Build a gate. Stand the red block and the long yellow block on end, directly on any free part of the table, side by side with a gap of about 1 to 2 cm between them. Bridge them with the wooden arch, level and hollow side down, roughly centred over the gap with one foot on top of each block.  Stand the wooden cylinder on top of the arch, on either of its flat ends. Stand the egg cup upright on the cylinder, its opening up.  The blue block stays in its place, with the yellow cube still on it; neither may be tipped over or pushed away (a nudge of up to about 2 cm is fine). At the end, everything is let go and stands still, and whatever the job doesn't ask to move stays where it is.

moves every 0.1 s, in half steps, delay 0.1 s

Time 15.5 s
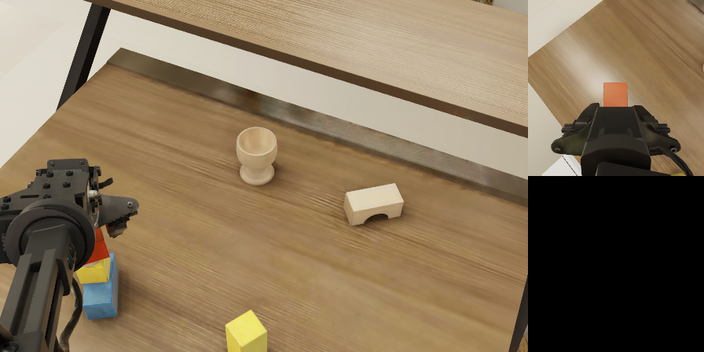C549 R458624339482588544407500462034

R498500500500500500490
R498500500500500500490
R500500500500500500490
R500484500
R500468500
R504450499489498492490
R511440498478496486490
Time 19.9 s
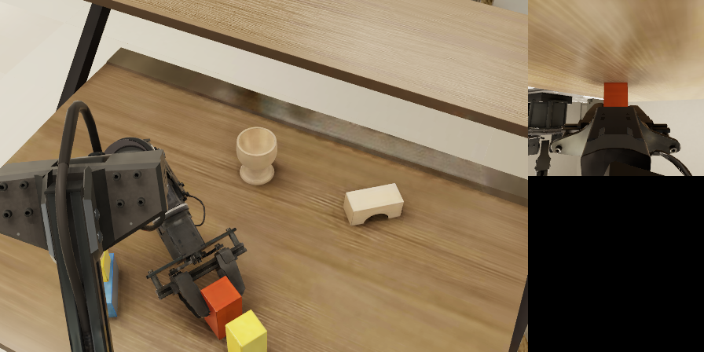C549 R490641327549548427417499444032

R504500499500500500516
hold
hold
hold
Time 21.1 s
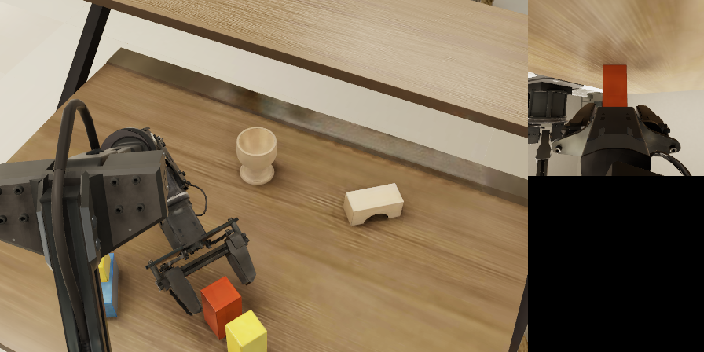C549 R491633327550546427418498443050

R542414539520472529500
R560436556525466536500
R571462562524464540500
R575476561524462542500
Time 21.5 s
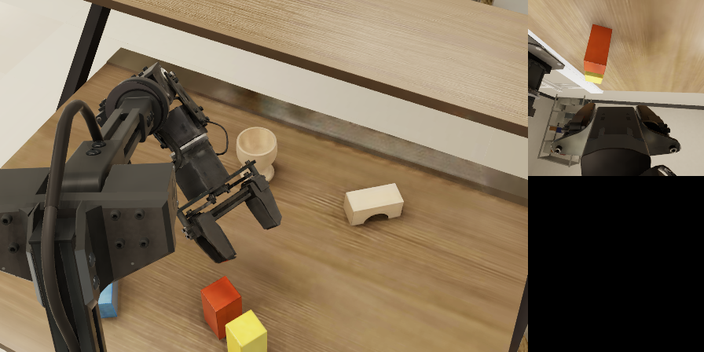C549 R499621335552562442435485426050

R574488559525462545500
R572496554523462544500
R568504554523464544500
R568510554523464546500
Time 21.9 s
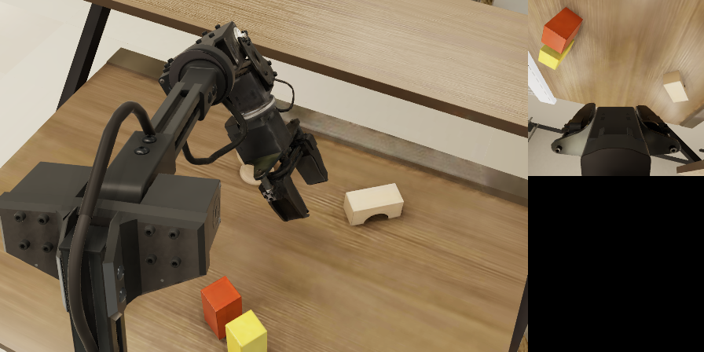C549 R514620348541586470473480406050

R569520552521464546500
R571534550519466544500
R567552547518468541500
R564564545516468541500
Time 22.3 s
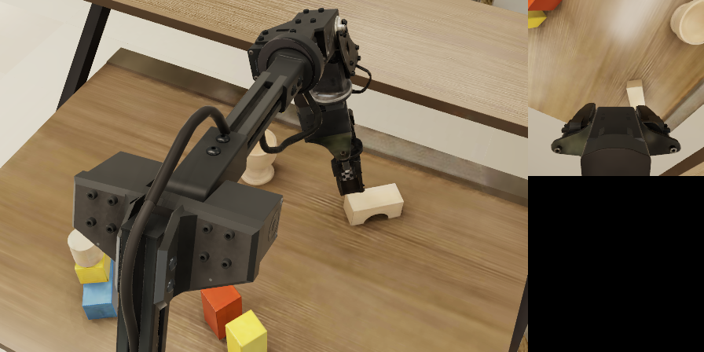C549 R524624358520597489503488401050

R546570530511474534500
R532574517508482526500
R515556508506492515500
R505534507503500507500
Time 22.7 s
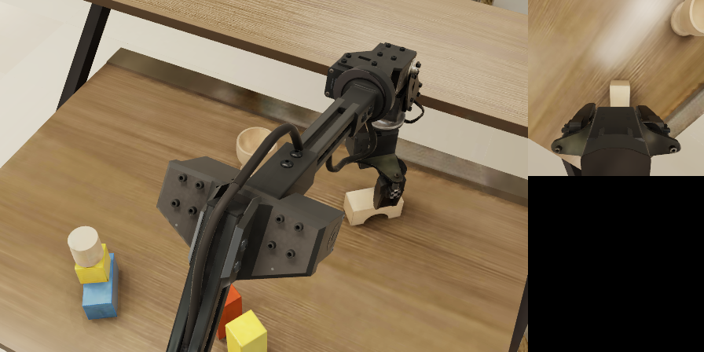C549 R532637363501600497523496403050

R499512506
R495504505
R495500505
R495498505
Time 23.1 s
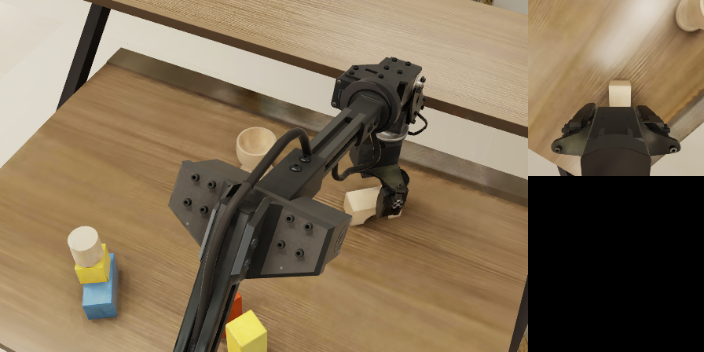C549 R533640363500600497522497403050

R495496507
R495496507
R497498504
hold
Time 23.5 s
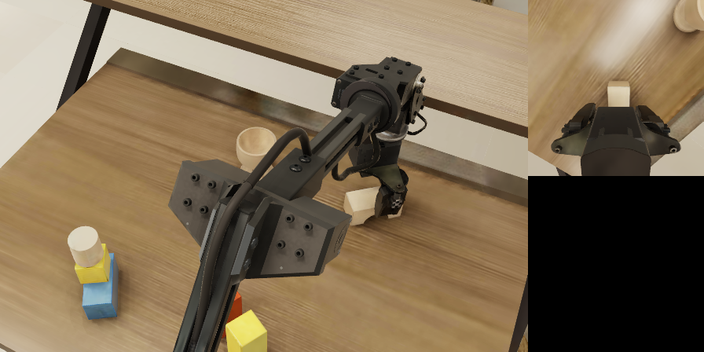C549 R532640363500600497522498403050

hold
hold
R500508502
R500520502
R500528500
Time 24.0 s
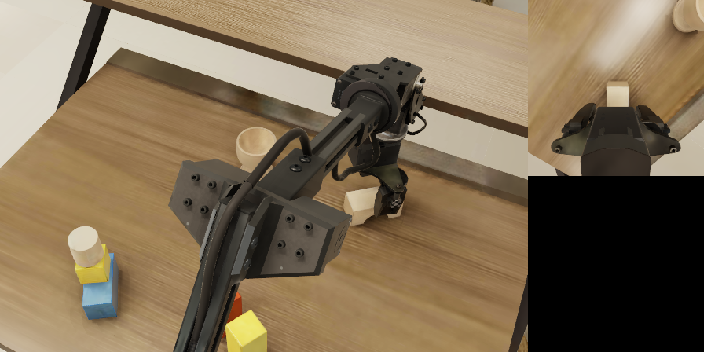C549 R532641364500600498522499403050

R498534500
R498530498
R497528495
R497520495
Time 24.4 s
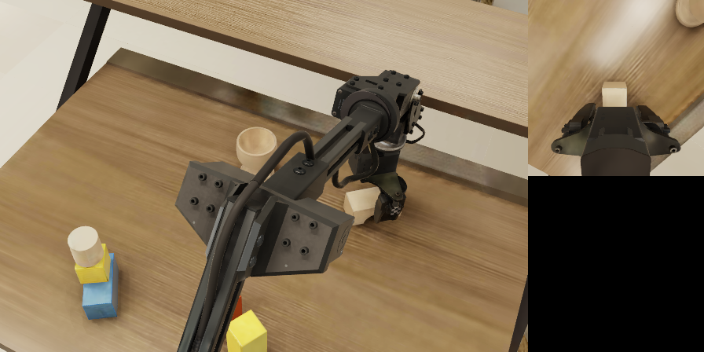C549 R533645365500600500522500403050

R497514495
R497508495500500502468
R496504497500500502468
R496504497498500500480
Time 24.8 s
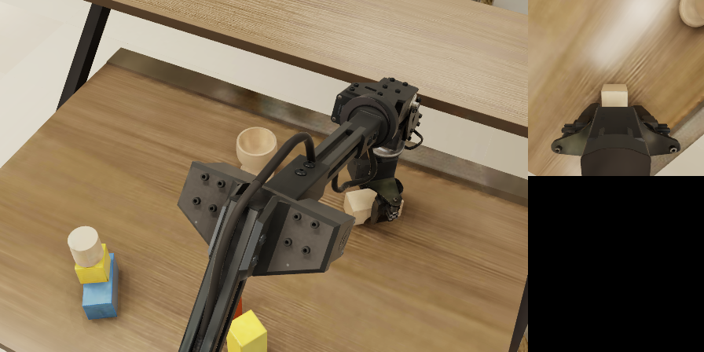C549 R533647365500600500523500403029

R499504496498500500489
R498502498498500500489
R498502498498500500489
R498502498
R499502496
R500502498
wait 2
R498482498
R498466498
R484434483502518500490
R469406469502536498490
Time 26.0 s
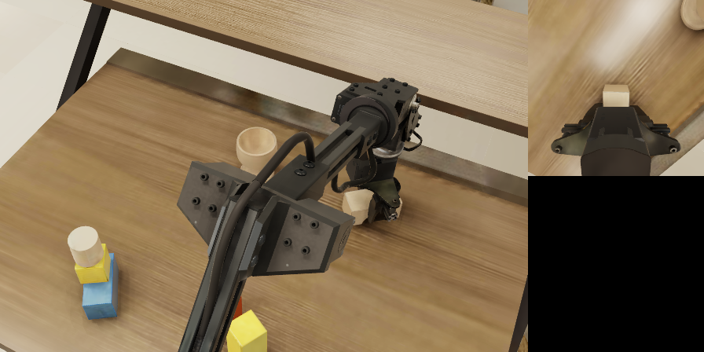C549 R532646363498600497520498402029

R452394456505548497490
R442402446507552495490
R433422439507554495490
R431432438507554495490
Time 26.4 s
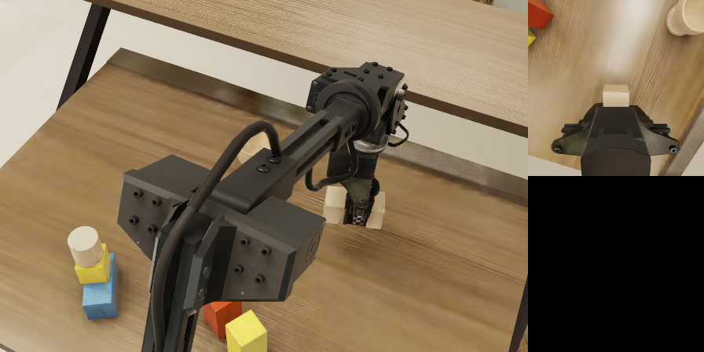C549 R523633351497600495483495402029

R431442440507554495490
R429450440507554495490
R427460438507552495490
R427466436509550495490
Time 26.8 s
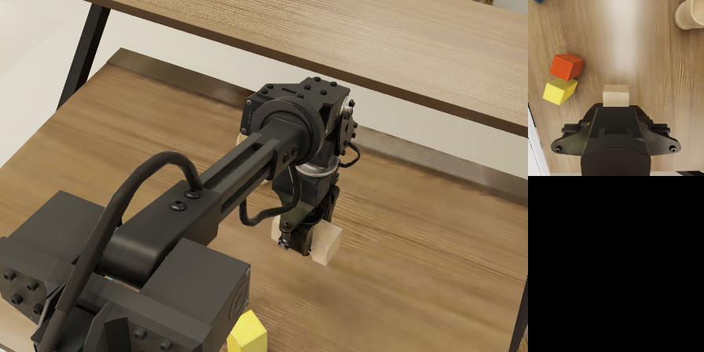C549 R509626337496600495444494417029

R429480438509542495490
R434490443509536495490
R451510462507524497490
R469524481507516497490
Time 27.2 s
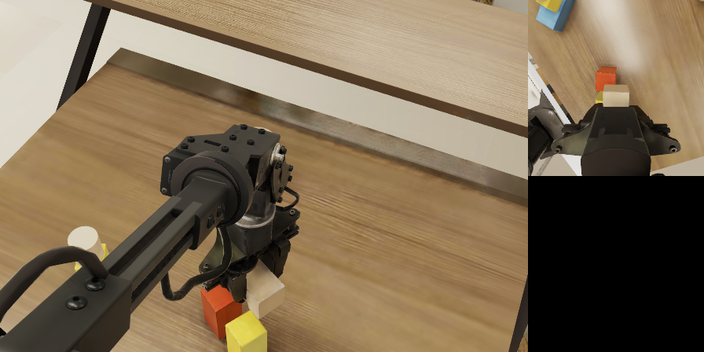C549 R497626324497600497421496439029

R485522495505508497490
R494516501
R499504506
hold
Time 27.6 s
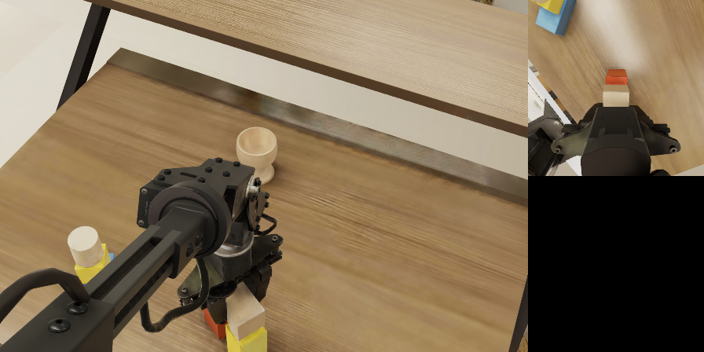C549 R494630322498600498418498443029

R501496504
R501496504
R501496504
R501496504
R499496504
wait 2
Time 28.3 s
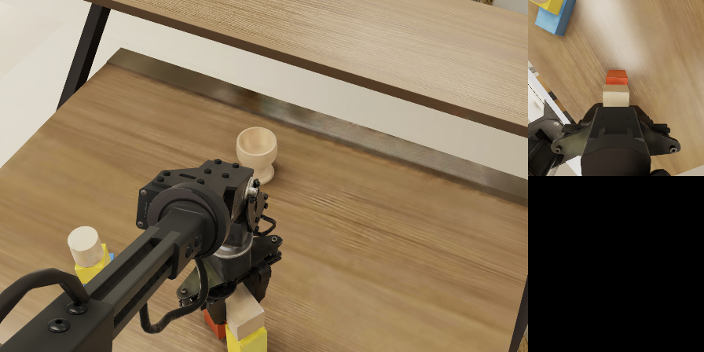C549 R493630322498600499418498443029

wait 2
R500504502
R498510502
R498512502
R498512500
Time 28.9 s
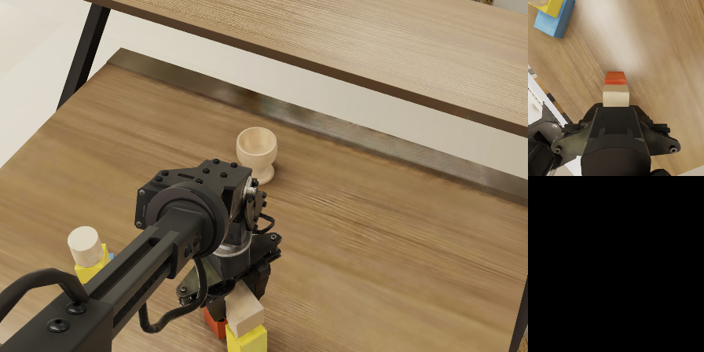C549 R493630323499600501418500443029

R500512498
R499510496
R499508496498500502522
R499506496498500502522
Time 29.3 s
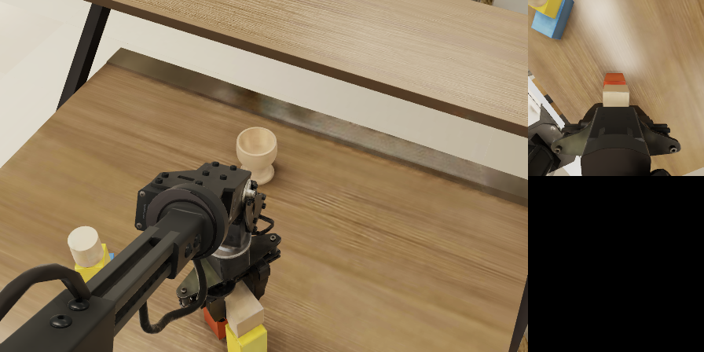C549 R493631324499600501418500443031

R500504498498500502516
R500504498
R499504496
hold
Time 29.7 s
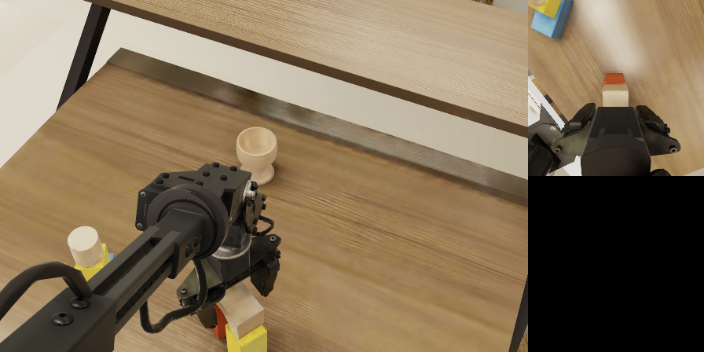C549 R493631324499600501418500443050

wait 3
R500490500
R500480500
R500454502
R499432506
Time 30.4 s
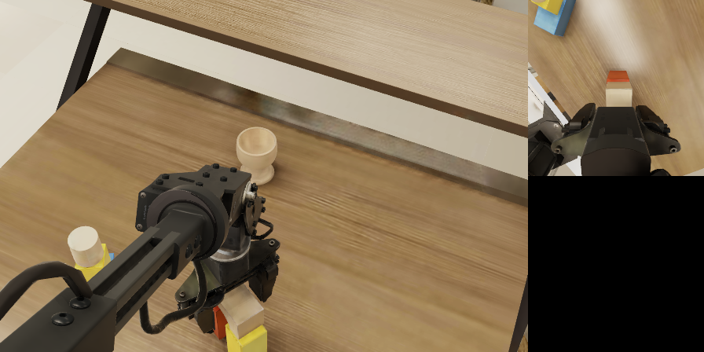C549 R493631322498600497418497443050

R465420527509500497500
R431420539509500497500
R395440550507494497500
R376460555505492497500
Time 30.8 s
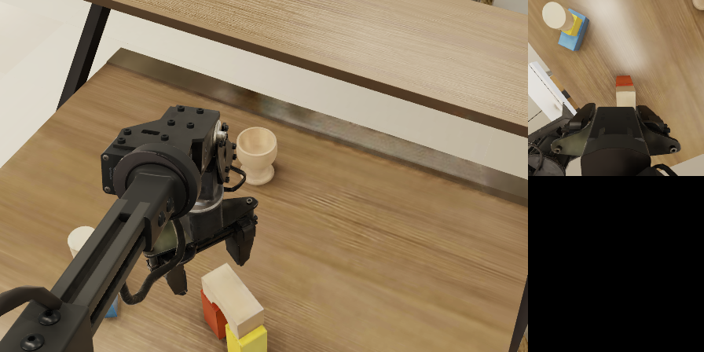C549 R485618327498600498415497447050

R368490554503490496500
R368514554500488498500
R398540540498490498500
R427556527498492498500
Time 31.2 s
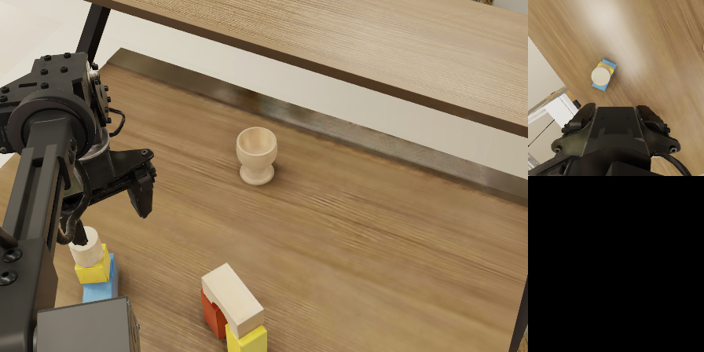C549 R463616336499600500416499446050

R464548512
R485534506
R497514504
R500506500
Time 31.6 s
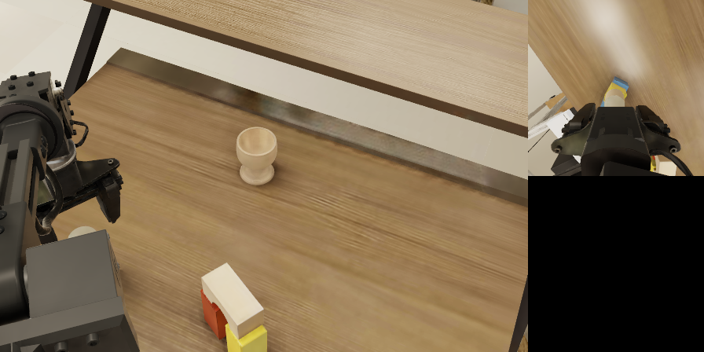C549 R456624339499600500417499444050

hold
hold
R498510502
R496520499
R498530498
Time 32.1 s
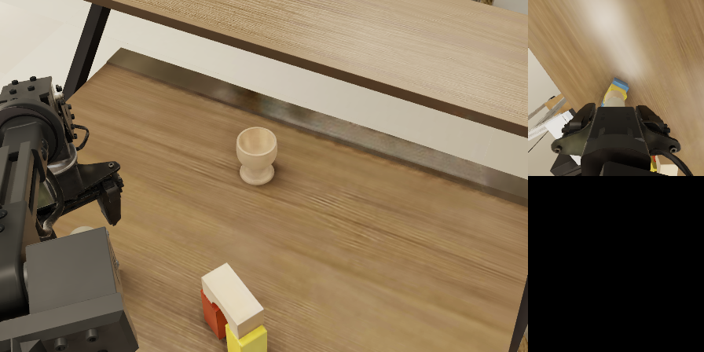C549 R456625339499600501417500444050

R498534498
R500530498
R500524498
R500514500
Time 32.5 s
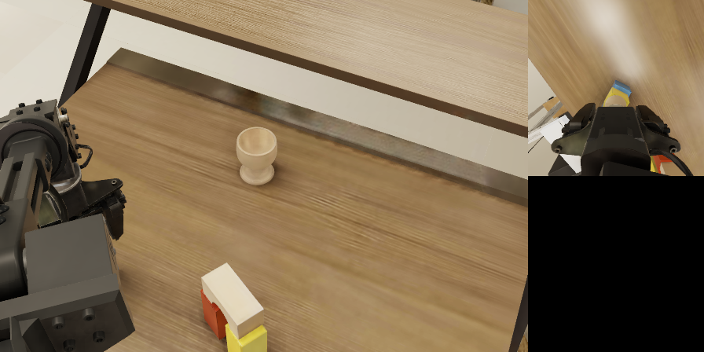C549 R456631339499600500417500444050

R500510500
R500504500500500500469
R500502500500500500469
R500500500500500500480
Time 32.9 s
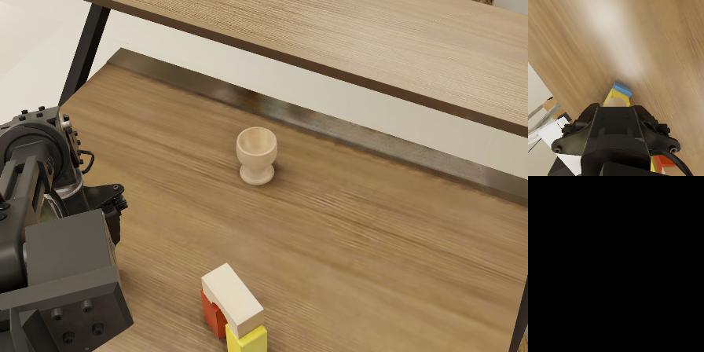C549 R456632339500600500417500444034

R500500500500500500490
R500500500500500500490
R500500500500500500490
R500484500
R500468500
R526440492502506500490
R551418484504512501490
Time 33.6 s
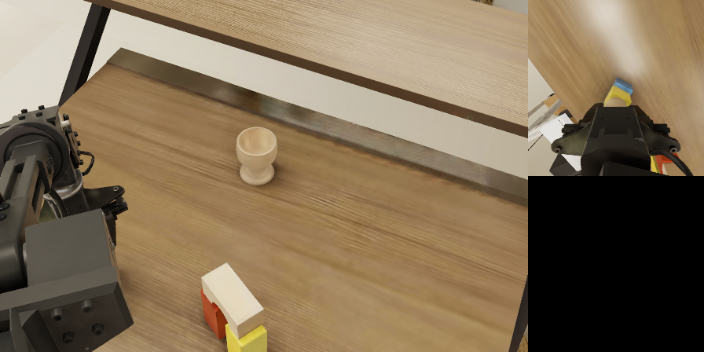C549 R456631337501600496417499444030

R578414478510520502490
R602426472510526502490
R613446464508528501490
R618462458506530501490
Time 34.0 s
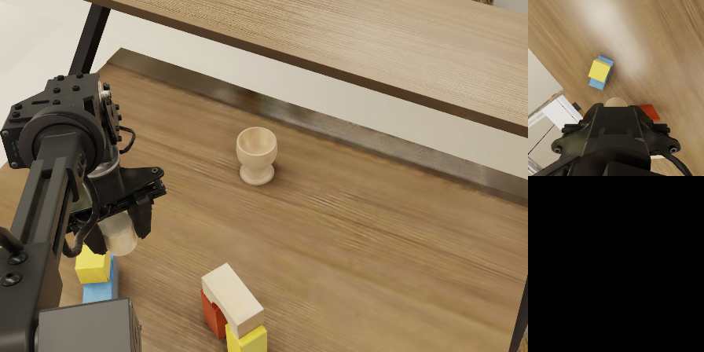C549 R470618333500600499411499454030

R612484459506528501490
R603498462506526501490
R572520471504520501490
R545534483504516501490
